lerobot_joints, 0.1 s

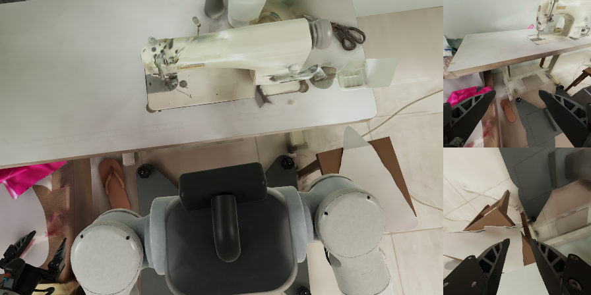R joints -155 -77 106 -87 -143 -8 -7, -49 -395 -217, 34 -13 -93, 45 89 4, 38. L joints 163 -79 -156 -98 -34 -12 -76, 38 469 86, 75 -32 -58, -38 -93 1, 82. Camera 13 9 1075, 20 -3 -98, -15 -99 0
{"right_j1.pos": -154.9, "right_j2.pos": -76.9, "right_j3.pos": 105.6, "right_j4.pos": -87.0, "right_j5.pos": -143.1, "right_j6.pos": -7.7, "right_j7.pos": -6.6, "right_grip.pos": 46, "left_j1.pos": 162.8, "left_j2.pos": -79.1, "left_j3.pos": -155.9, "left_j4.pos": -98.4, "left_j5.pos": -34.2, "left_j6.pos": -12.2, "left_j7.pos": -76.3, "left_grip.pos": 100}

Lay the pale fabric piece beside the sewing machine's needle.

{"right_j1.pos": -154.4, "right_j2.pos": -76.6, "right_j3.pos": 105.1, "right_j4.pos": -86.1, "right_j5.pos": -144.0, "right_j6.pos": -6.9, "right_j7.pos": -6.7, "right_grip.pos": 45, "left_j1.pos": 162.9, "left_j2.pos": -79.0, "left_j3.pos": -156.0, "left_j4.pos": -97.9, "left_j5.pos": -34.3, "left_j6.pos": -12.6, "left_j7.pos": -76.7, "left_grip.pos": 100}
